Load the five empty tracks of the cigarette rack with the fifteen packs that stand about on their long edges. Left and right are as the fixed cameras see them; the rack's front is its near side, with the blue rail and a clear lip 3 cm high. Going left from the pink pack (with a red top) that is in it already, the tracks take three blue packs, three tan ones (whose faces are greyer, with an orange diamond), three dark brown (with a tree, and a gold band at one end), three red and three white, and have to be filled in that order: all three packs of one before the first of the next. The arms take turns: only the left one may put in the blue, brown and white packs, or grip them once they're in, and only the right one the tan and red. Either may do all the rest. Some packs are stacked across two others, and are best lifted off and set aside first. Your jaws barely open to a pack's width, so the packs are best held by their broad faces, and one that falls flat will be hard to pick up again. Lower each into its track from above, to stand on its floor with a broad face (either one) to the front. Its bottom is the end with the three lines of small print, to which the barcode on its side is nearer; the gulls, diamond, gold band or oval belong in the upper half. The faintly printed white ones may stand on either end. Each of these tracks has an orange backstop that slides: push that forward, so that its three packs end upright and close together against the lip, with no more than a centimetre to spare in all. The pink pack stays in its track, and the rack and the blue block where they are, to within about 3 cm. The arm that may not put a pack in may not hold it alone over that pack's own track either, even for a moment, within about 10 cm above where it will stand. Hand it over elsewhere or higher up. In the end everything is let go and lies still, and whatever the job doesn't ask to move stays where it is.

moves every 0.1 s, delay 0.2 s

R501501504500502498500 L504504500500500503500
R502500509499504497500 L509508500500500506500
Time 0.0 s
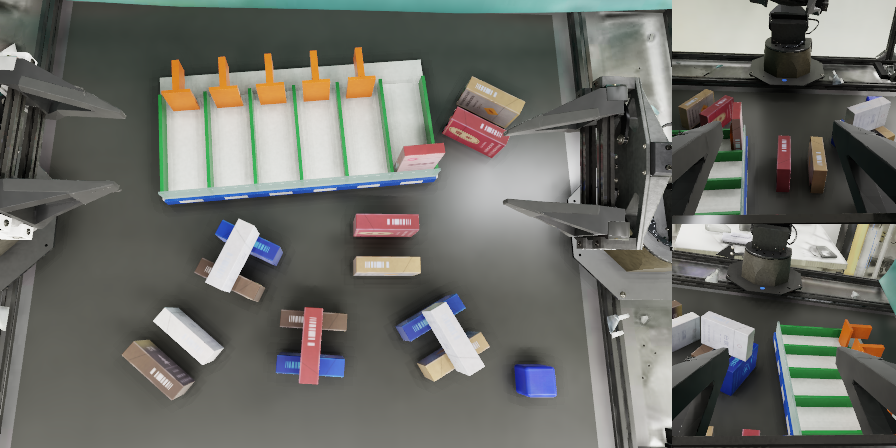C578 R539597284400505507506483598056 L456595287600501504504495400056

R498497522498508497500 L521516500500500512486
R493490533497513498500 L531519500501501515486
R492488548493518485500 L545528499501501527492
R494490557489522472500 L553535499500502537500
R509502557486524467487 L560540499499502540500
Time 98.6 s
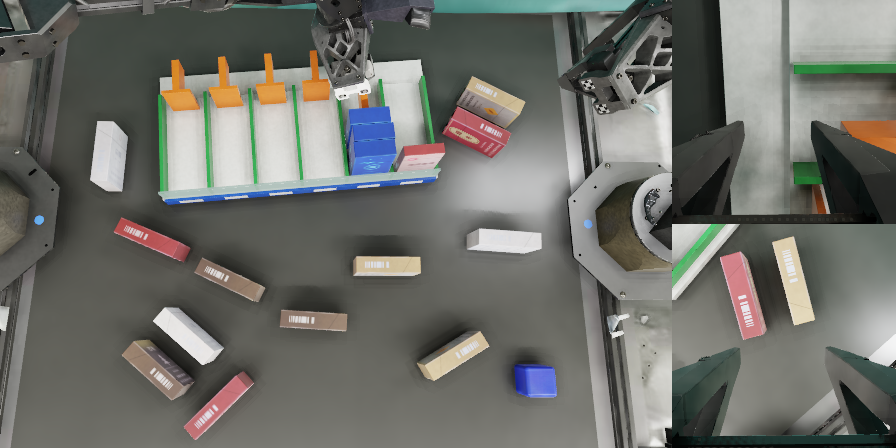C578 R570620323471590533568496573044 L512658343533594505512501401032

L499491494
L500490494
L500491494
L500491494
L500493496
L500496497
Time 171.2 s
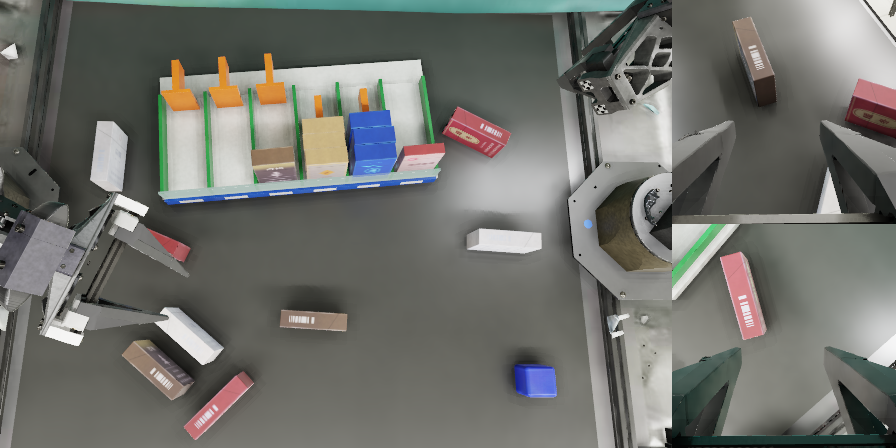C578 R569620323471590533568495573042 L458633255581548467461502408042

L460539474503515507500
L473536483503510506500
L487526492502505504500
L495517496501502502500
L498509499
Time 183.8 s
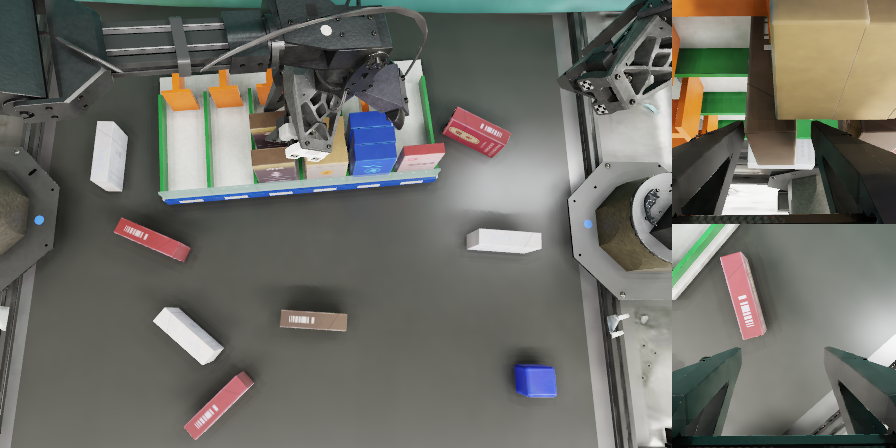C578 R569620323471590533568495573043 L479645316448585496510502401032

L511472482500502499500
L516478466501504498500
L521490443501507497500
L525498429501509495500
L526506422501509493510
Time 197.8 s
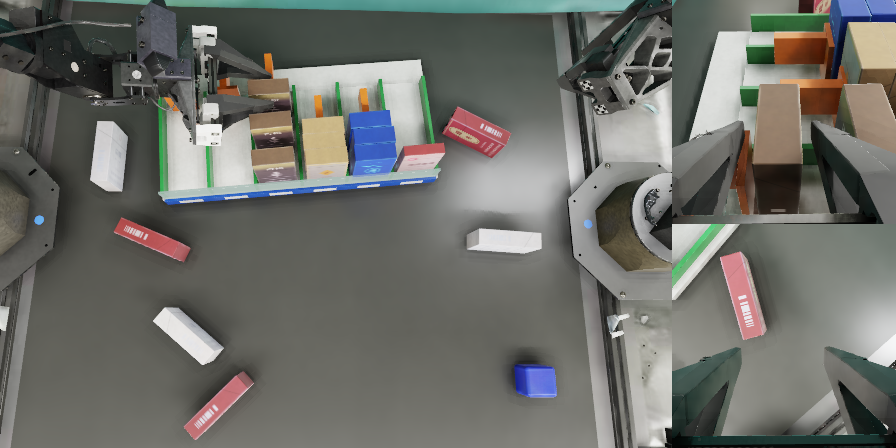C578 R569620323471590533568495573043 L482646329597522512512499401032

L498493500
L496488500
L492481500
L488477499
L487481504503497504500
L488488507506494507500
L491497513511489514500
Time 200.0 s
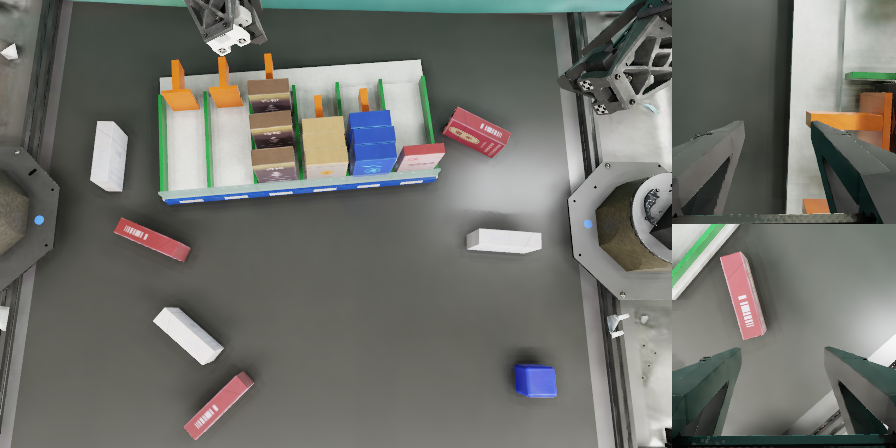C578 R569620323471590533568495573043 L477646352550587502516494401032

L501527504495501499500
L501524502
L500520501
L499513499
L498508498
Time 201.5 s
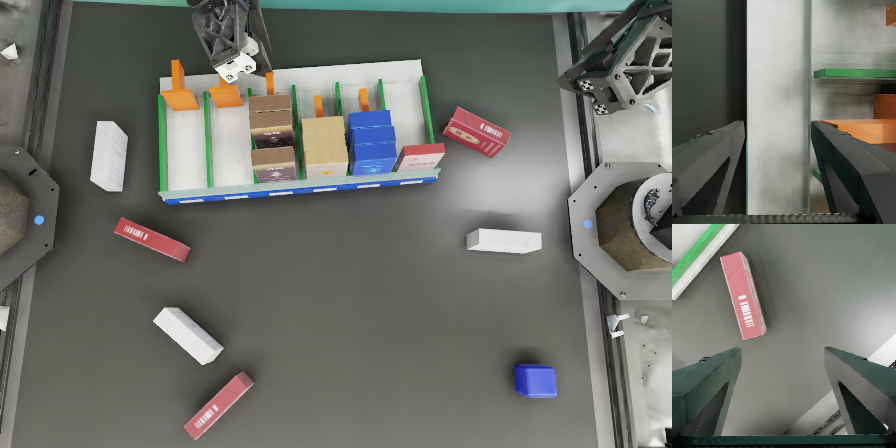C578 R569620323471590533568495573043 L479658344551585491513482402032

L501499481
L501499484
L500500489
L500500492
L500499493
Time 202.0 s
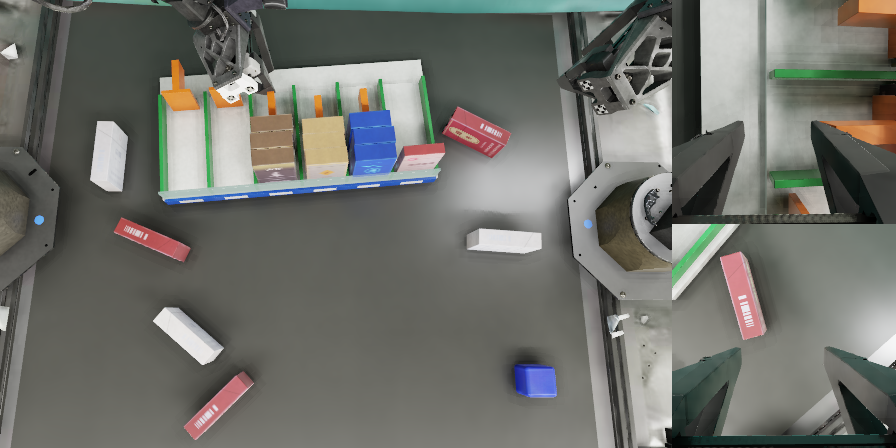C578 R569620323471590533568495573043 L479657337551585491513482402032

L500499494
L500500494
L500500494
L500499495
L500499496
L500500498
hold
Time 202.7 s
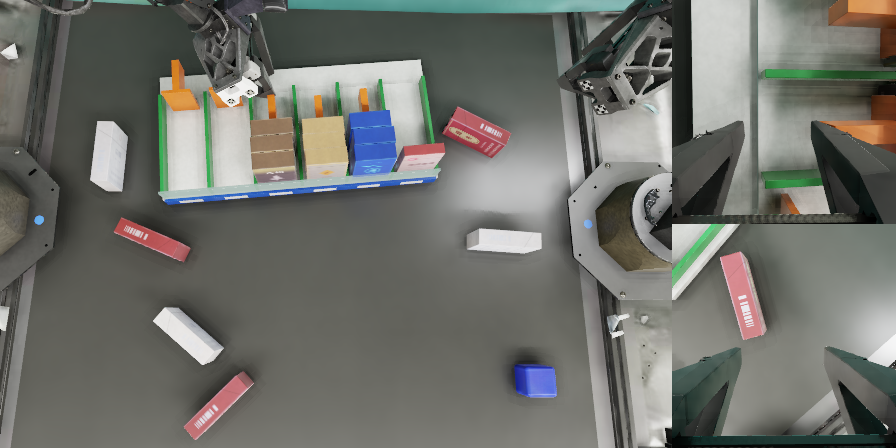C578 R569620323471590533568495573043 L480657336551585491513482403032

hold
R496501496498501502500 L500494501
R492503492496501503500 L499488503
R480506481492501506500 L495475507500500500500
R471510472488501507500 L492465512500498501500
R459514460482502508500 L473458511501492504500
R452517453477505508500 L455456509502488507500
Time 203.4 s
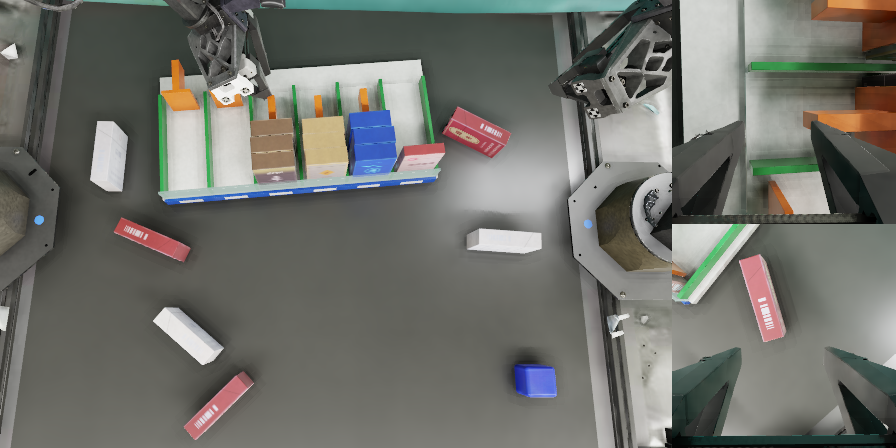C578 R567620321468590530570501571043 L478655334550586488512480403032

R447518447474507505500 L437459503504483509510
R445516446473509503500 L427464498505480511510
R442513445473512500500 L422469494507477510506
R442512446474514499500 L422471493508476508500
R442512446475516497500 L429476494510477505500
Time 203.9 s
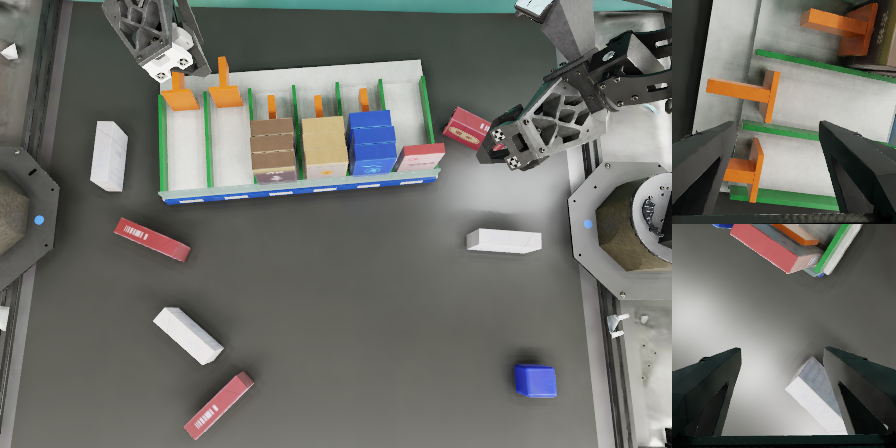C578 R545629298463593499578531554043 L456634332541591501535485408041

R442511447475518497500 L435480496510478503500
R442510447476520496500 L448485497510482501500
R442510447476521495500 L457489500509484500500
R442510446477522495500 L471494502506489500500
R442510446477523495500 L480497504504492501500
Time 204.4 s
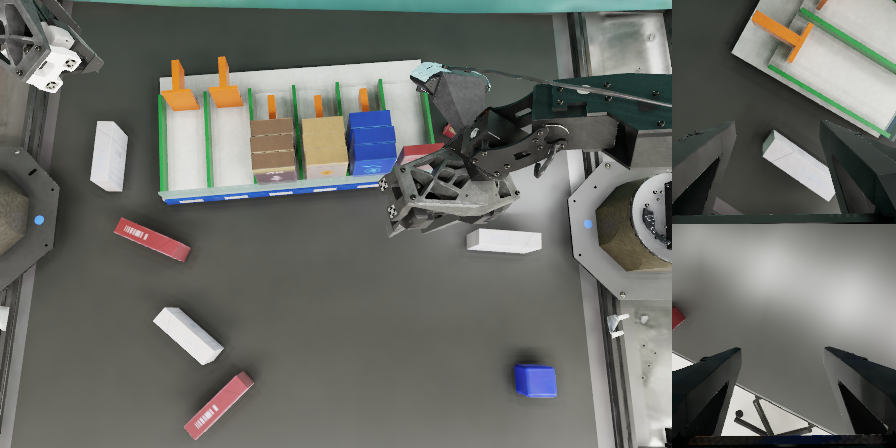C578 R521637275466591474592538514043 L428621326535590525562498422042

R442510445477524494500 L489501506502495502500
R442509446477524494500 L495502507501496502500
R443510446477524494500 L498503507500497502500
R443510447477524495500 L498504507
R449511451478522495500 L499504507
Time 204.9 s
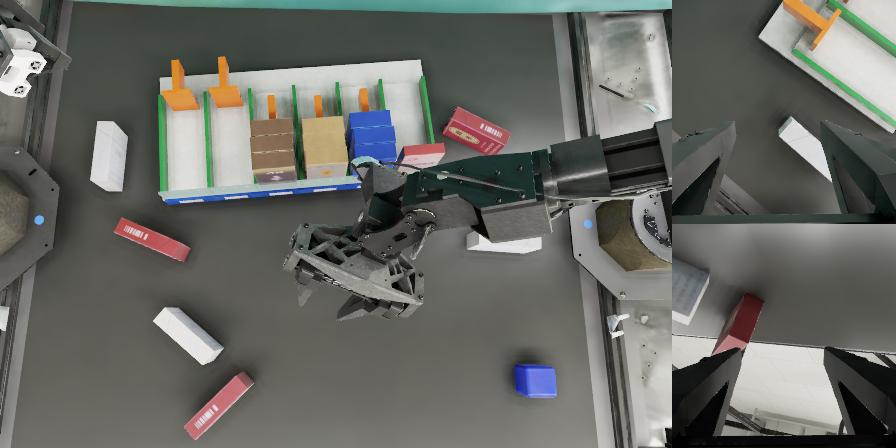C578 R497646251464583457591521465043 L422619325534588533568501427042

R454509455480520496500 L499504507
R464508465485515498500 L499504506
R470506471488511500500 L500502505
R481503482493506501500 L500500503
R489499490496503502500
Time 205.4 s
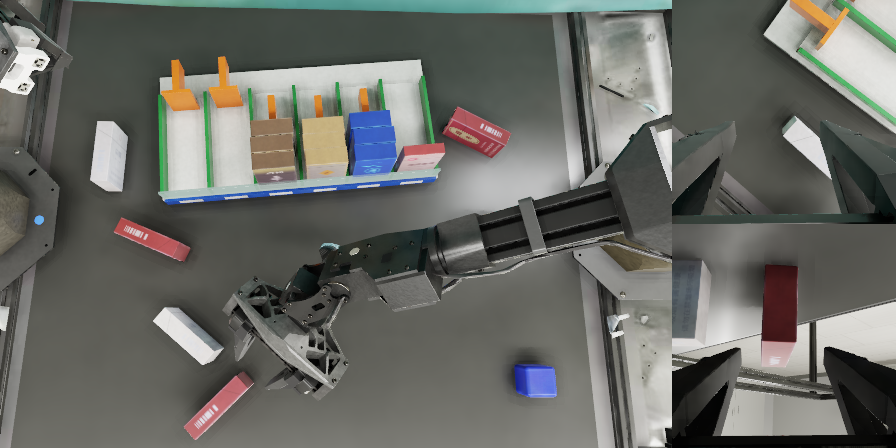C578 R478656232457574448576499435043 L422620326532589533569502428042

R494493494498501502500
R496488496
R497485496499499503500
R497485496499499503500
R497485496499499503500
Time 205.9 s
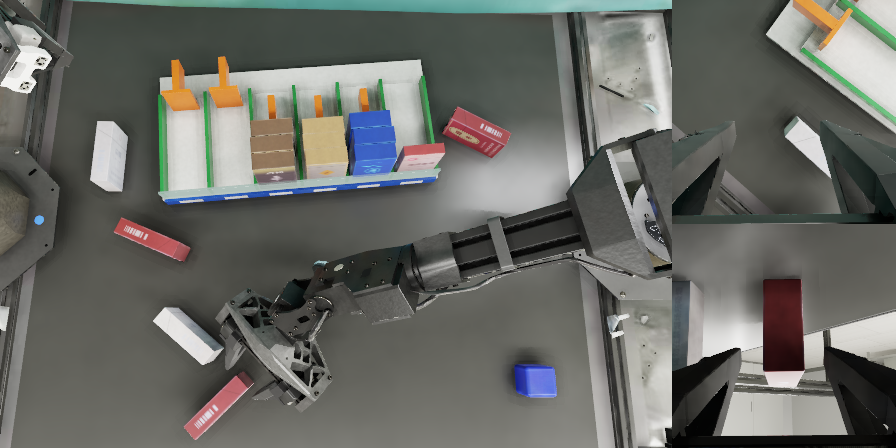C578 R474661229456573448573495432043 L421620326532589533570502428042

R498485497499499503500
R499486497
R499488497
R499489498
R499491499
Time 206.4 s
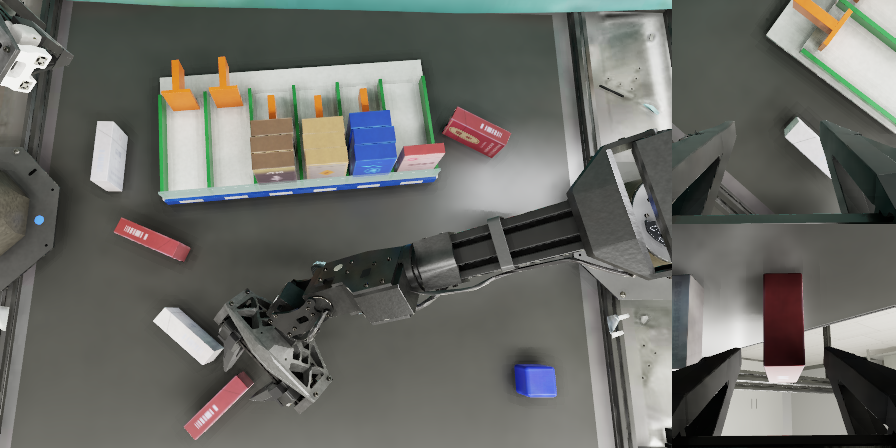C578 R474660229456572447573495432043 L422620326532589533570502428042

R499494500
R499498500
hold
hold
R498505499
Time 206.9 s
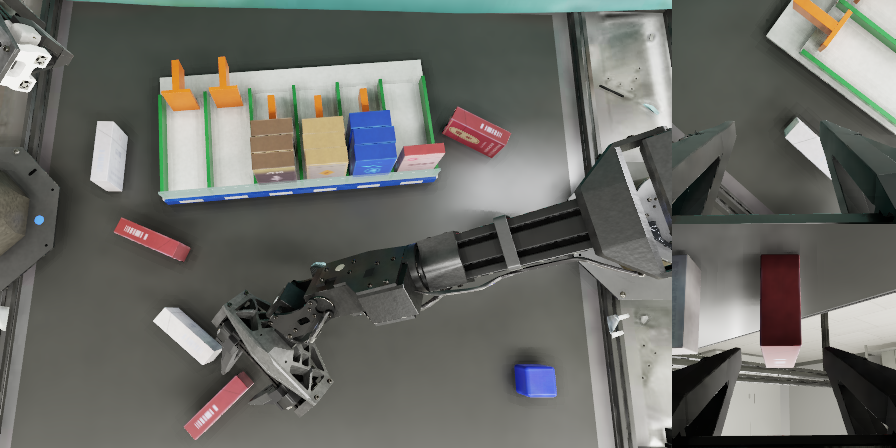C578 R474658228455571446574496432043 L422620326532589533570502428042

R495509498
R494521496
R495534496
R498536496
R499530497
R500521499
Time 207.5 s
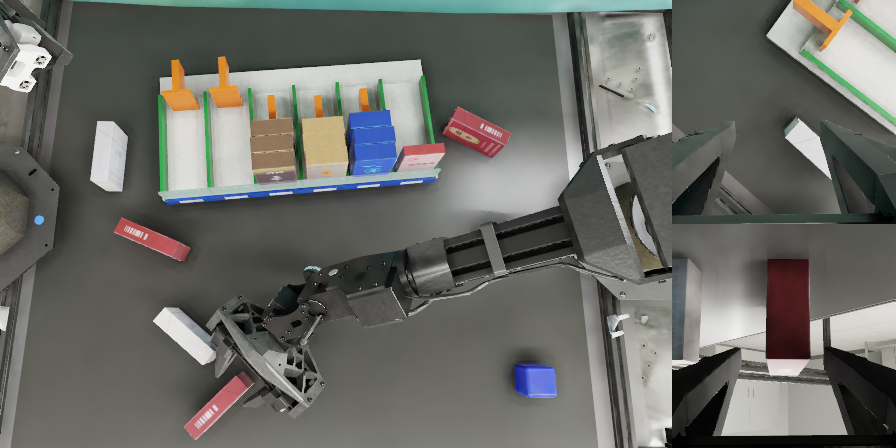C578 R471661227454570446574497433043 L422620326532589533570502428042

R501515500
R502513500
R502512500
R502512500
R502511500
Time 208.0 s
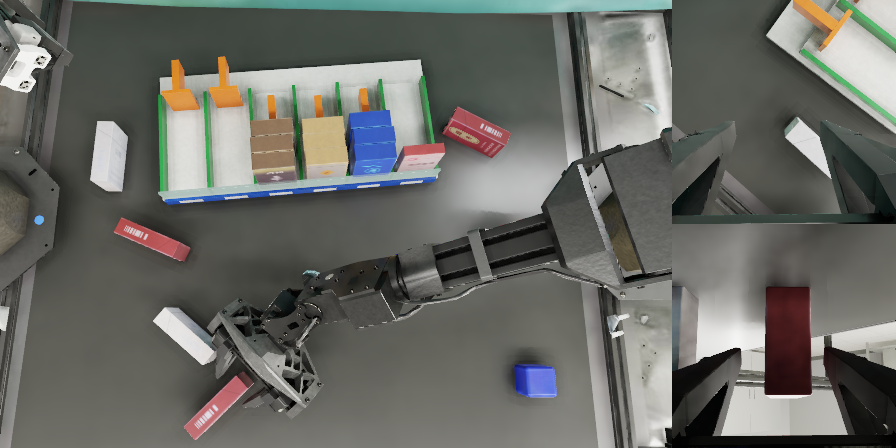C578 R471664226453570446574497433043 L422620326532589533569502428042

R502509500
R501505501
R501503501
hold
hold
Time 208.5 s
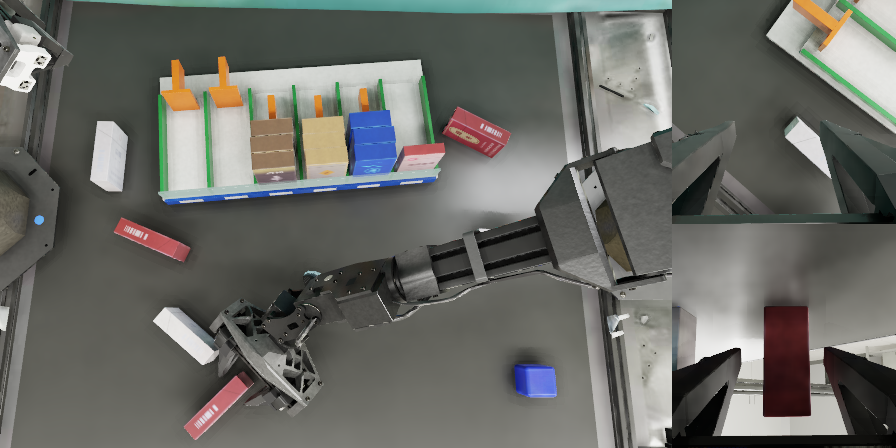C578 R471667227454571446574496432043 L422620326532589533569502428042

R501501500500500500468
R500501501500501500468
R501502501500501499480
R501502500500500499491
R501501500500500499492
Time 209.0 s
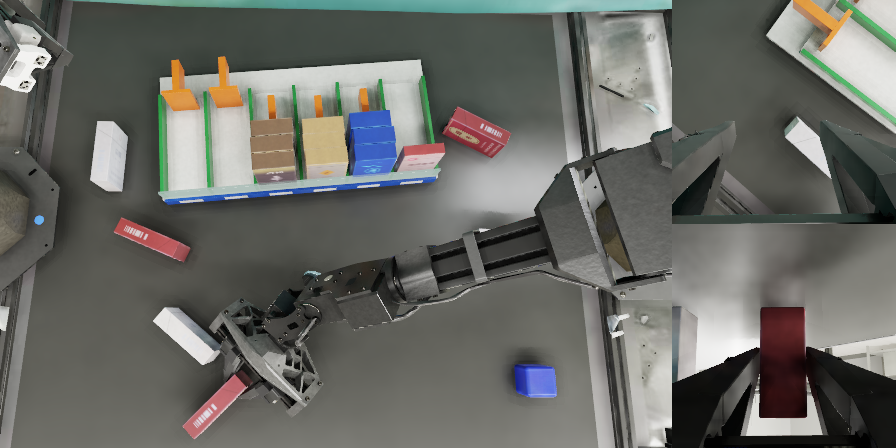C578 R471667227454571446574497432020 L422620326532589533569502428042

R501500500500500500492
R501495500
R501490500
R501476500
R500463499
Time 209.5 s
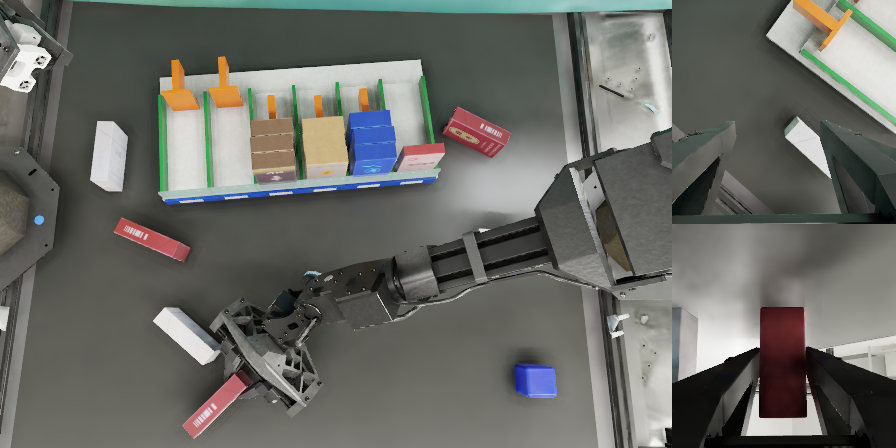C578 R471667227454571447573496432020 L422620326532589533569502428042

R498455504502496503490
R495452509505492507490
R492451521512484512490
R490452534517478516490
R488454544521474519490
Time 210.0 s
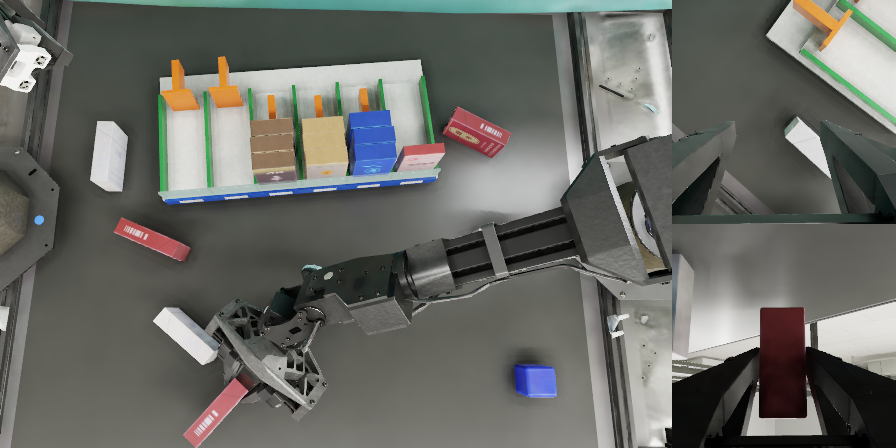C578 R473658227459574447579500438020 L422620326532589533569502428042

R487456547522473519490
R488458546523472519490
R489460544523471518490
R490461543524471518490
R490462545525471517490
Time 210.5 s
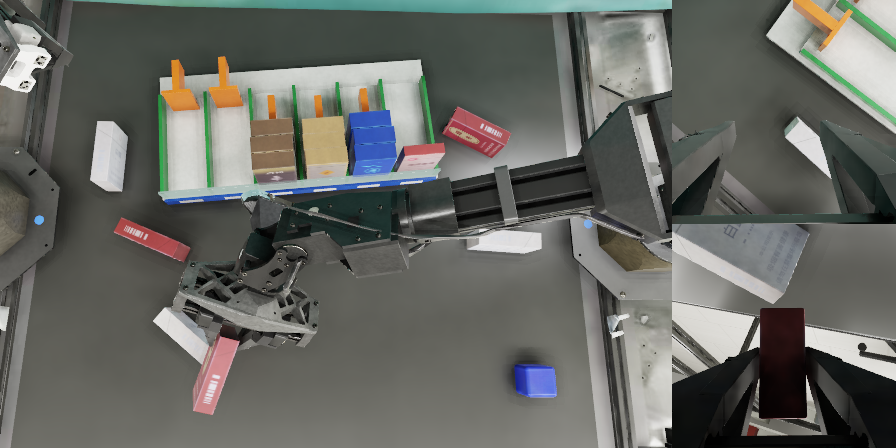C578 R469646245462580454593533483019 L422620326532589533569502428042

R490462545525471517490
R490462545525471516490
R490465545525471515490
R490468546525471514490
R490473546526471512490
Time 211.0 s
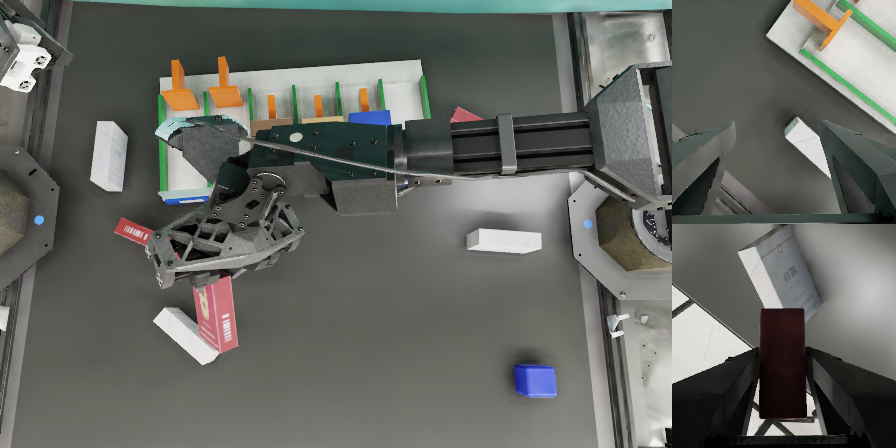C578 R465635262463587466577549542019 L422620326532589533569502428042

R489477546526471511490
R490480546526471509490
R490480546526471509490
R491482547526471508490
R491483547527471507490
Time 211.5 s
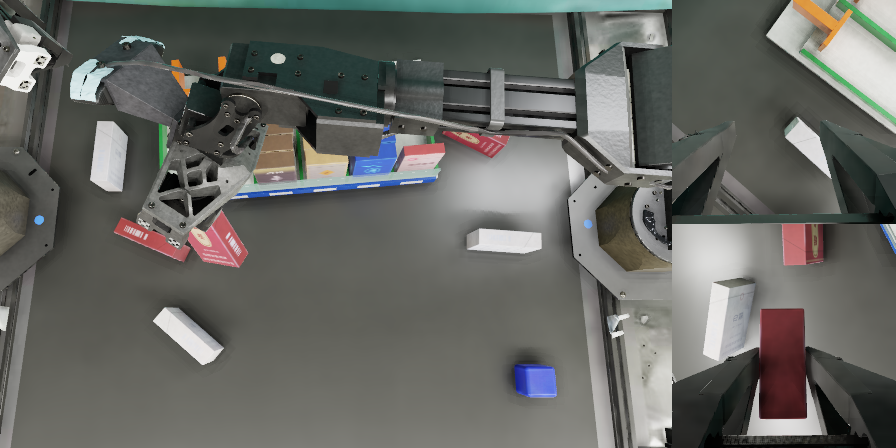C578 R461626280461590482536533587019 L422620326532589533569502428042

R492488543524475505490
R493492538520479504490
R494501526513487504490
R495508517508493503490
R497510510504498503490
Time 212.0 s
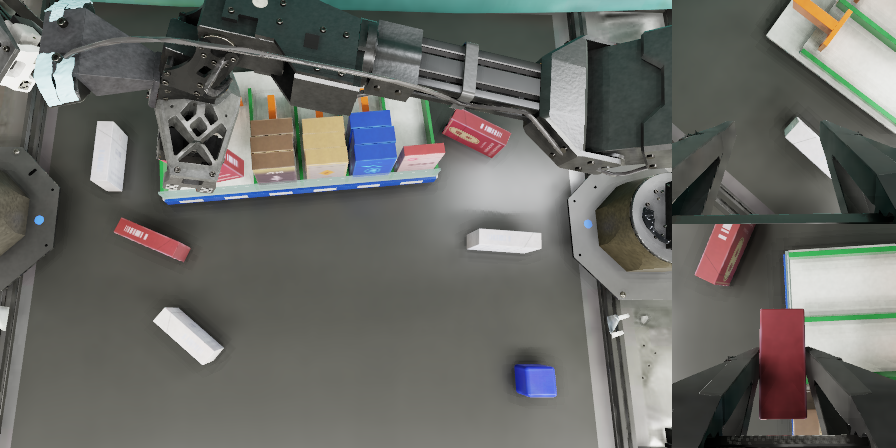C578 R457623296459591496494501600020 L422620326532589533569502428042

R499508506
R499502504
R499494503
R499490504
R500489504
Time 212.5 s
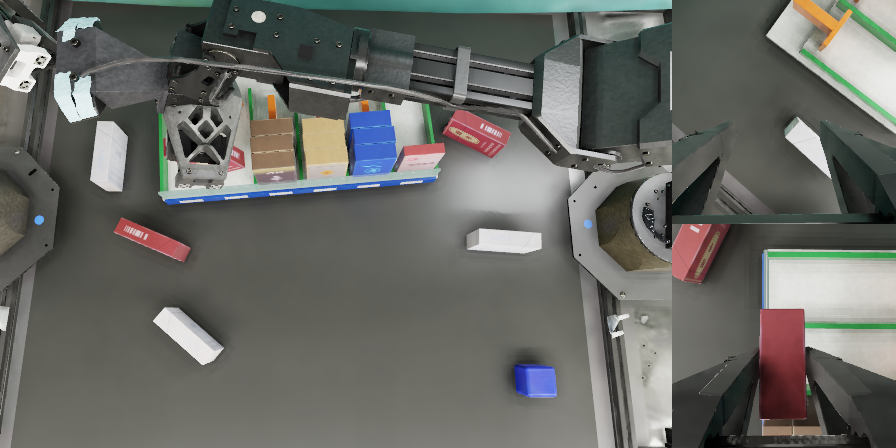C578 R457630299459591499490496599020 L422620326532589533569502428042

R500489504
R499489504
R500489503
R500489503
R500491502
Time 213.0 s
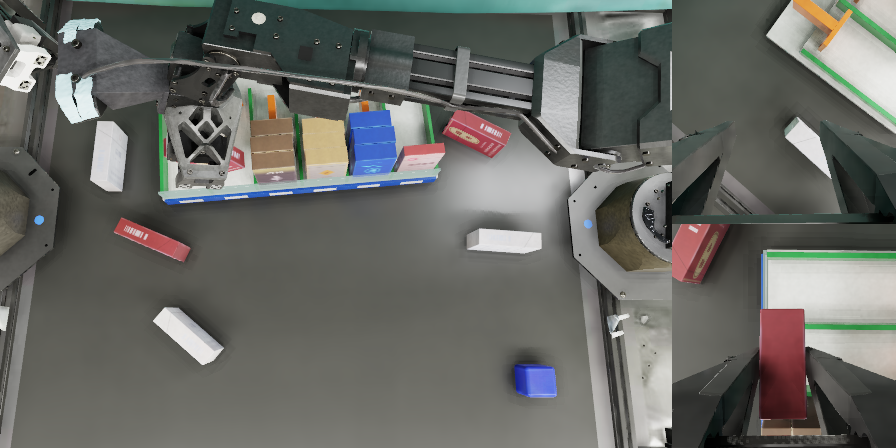C578 R456630299458591499490496599020 L422620326532589533569502428042

R500496501
hold
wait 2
R501507501499499500490
R503514503498498501490
R505523504
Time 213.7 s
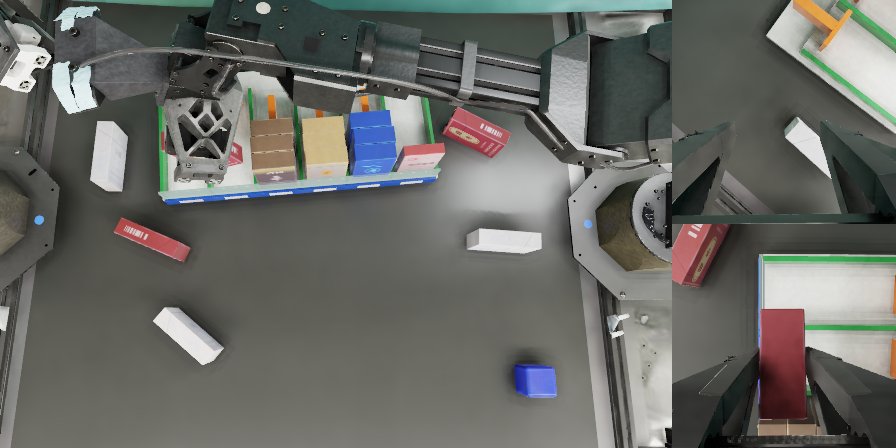C578 R456628299457590499490496599020 L422620326532589533569502428042

R507527504
R505526502
R503523500
R501518498
R501515497
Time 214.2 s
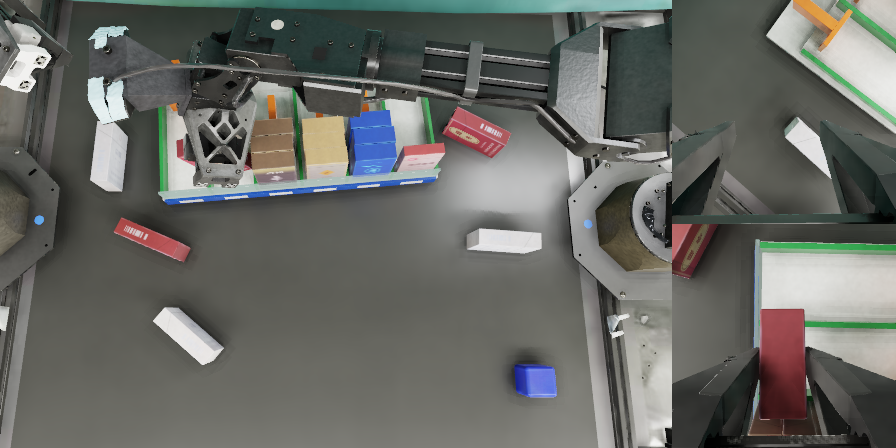C578 R458637300456590497489497599020 L422620326532589533569502428042

R499514496
R497514494
R495515494
R494517494
R496519494500500499490
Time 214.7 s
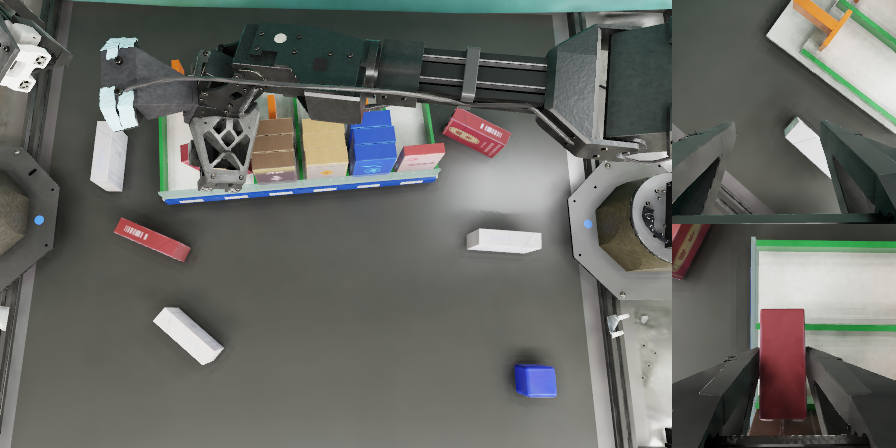C578 R458640301455589498489497599020 L422620326532589533569502428042

R498518494500500502490
R504517496499500508490
R509512495498499513490
R512504499498500518490
R513502501497501520490
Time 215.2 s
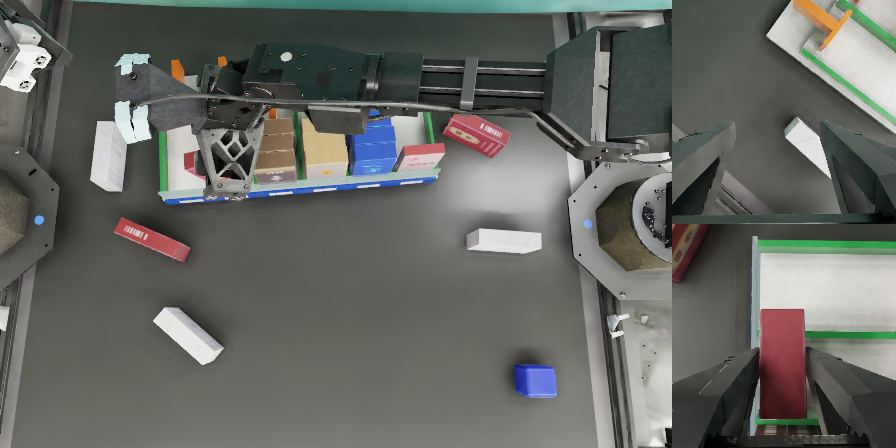C578 R458646299449586497489497599020 L422620326532589533569502428042

R510504503497502513490
R505505503497503505490
R503506500
R502506499
R501505499
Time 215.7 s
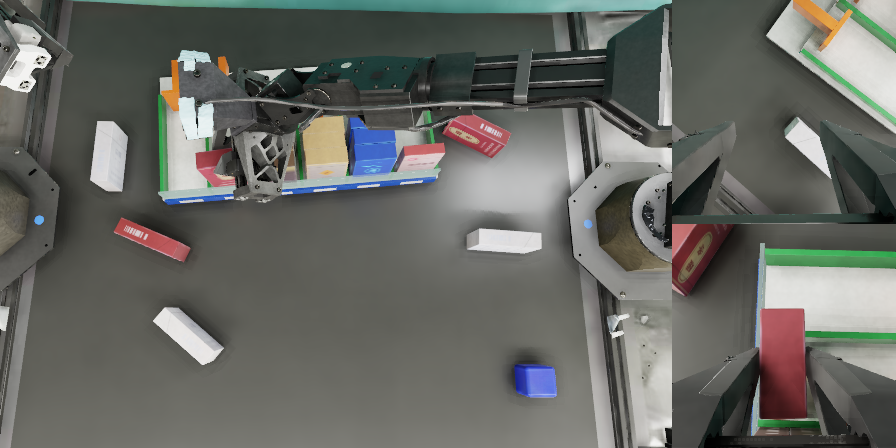C578 R461645299433574495489497599020 L422620326532589533569502428042

R501505499
R501505499
R501504499
R500503499
R500503499
R500503499
R500503499
R500503500
R501503500
R500503500
R500502500
R500502500
R500502500
R500502500
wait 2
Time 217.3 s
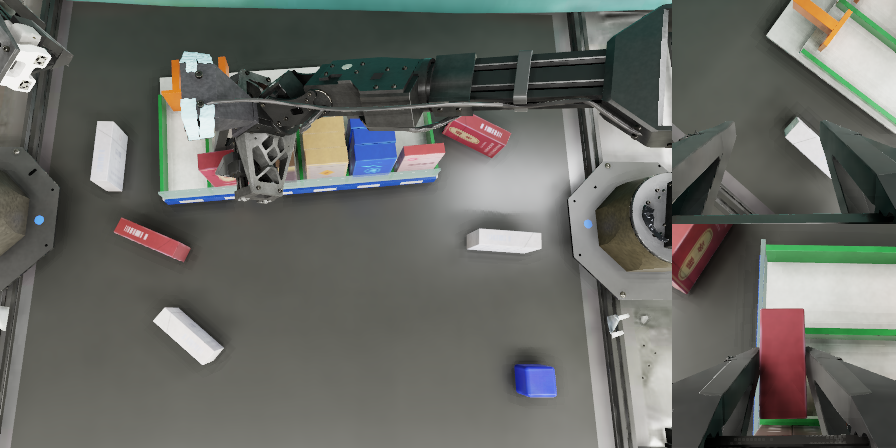C578 R462645299433574495490498599020 L422620326532589533569502428042

hold
hold
R500500500500501500515
R500500500500500500515
R500499500500500500511
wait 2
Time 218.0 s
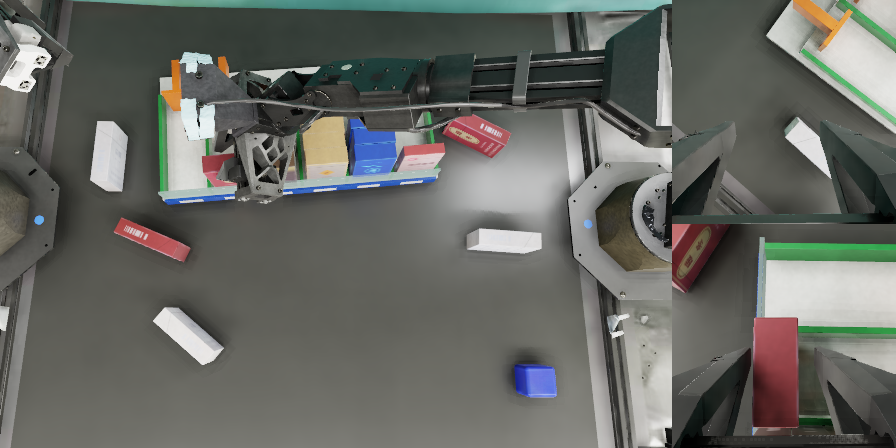C578 R462646299433574495490498599032 L422620326532589533569502428042

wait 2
R501494500
R503487500
R505475500501500501500
R506462501502499502500
R503463496512490502500
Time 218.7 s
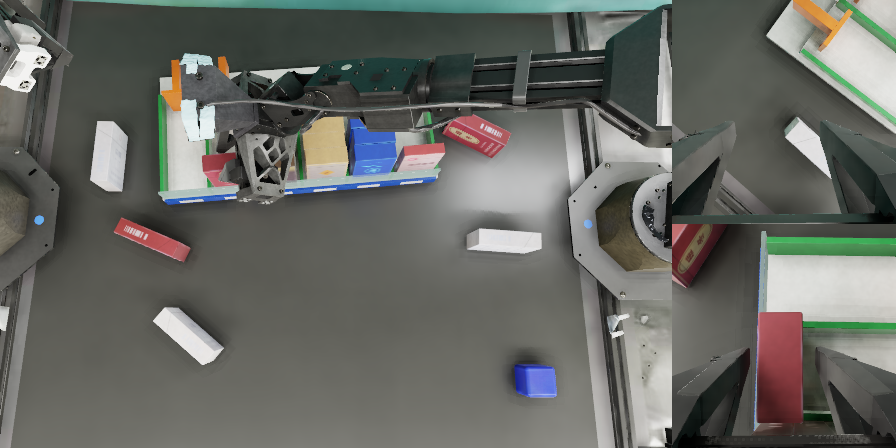C578 R463646299435575495490498599033 L422620326532589533569502428042

R499469492521482502500
R494477487528475502500
R492482481531472501500
R491487480531471501500
R490490482531472501500
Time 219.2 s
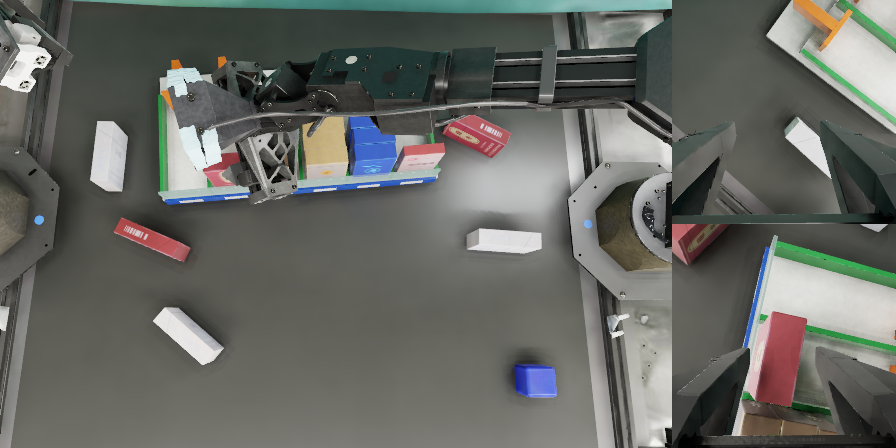C578 R464638298436577498472478594033 L422620326532589533569502428042

R490495484531472500500
R490499484531473499500
R490503483531473498500
R489505482531473497500
R489505483531473497500
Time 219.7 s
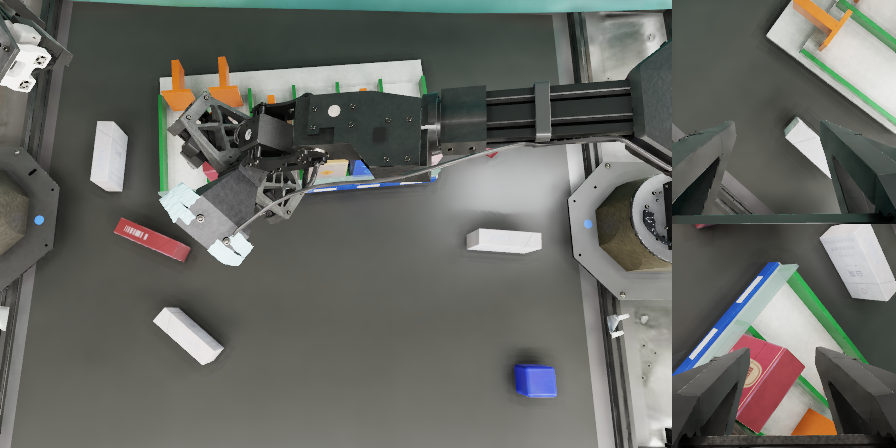C578 R461637290435576507435440547033 L422620326532589533569502428042

R489506483531473497500
R489506484532472497510
R488506484532472497510
R488506484532473497506
R488507483531474496500
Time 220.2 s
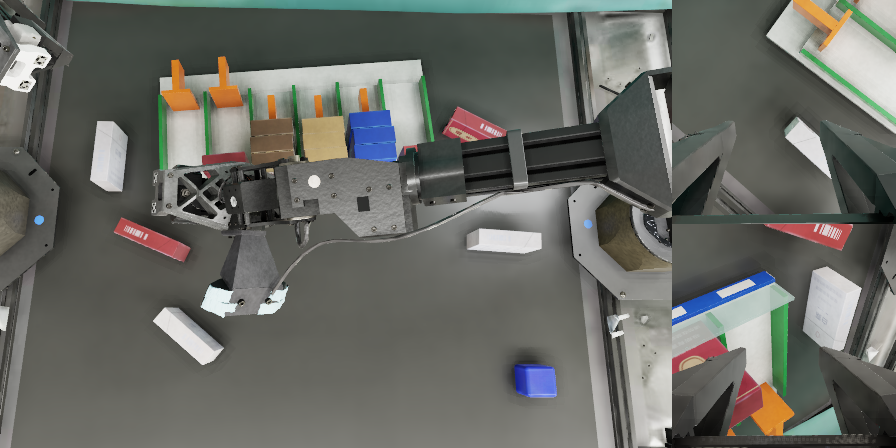C578 R458641283435574514424437483040 L422620326532589533569502428042

R487508483532473496500
R487509483532473496500
R487512484533473496500
R486512484533474496500
R486516485530476496500
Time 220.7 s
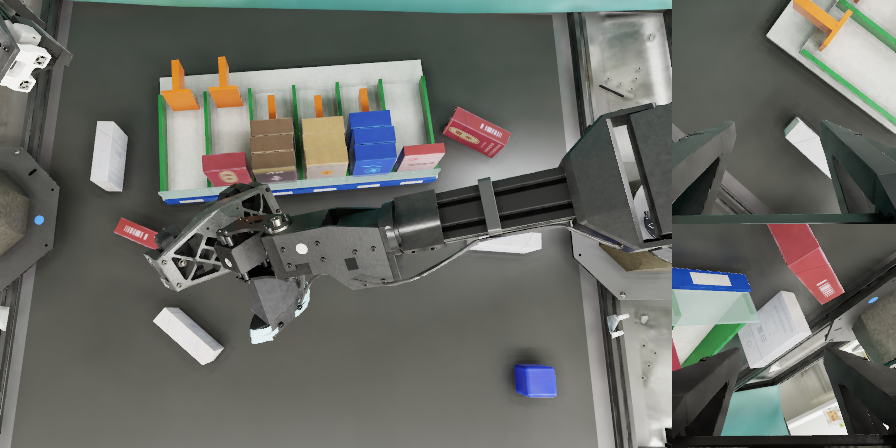C578 R454646277432570521440463429043 L422620326532589533569502428042

R486519487527479496500
R489517492517486498500
R492513497508493499500
R494506498503497500500
R496500499
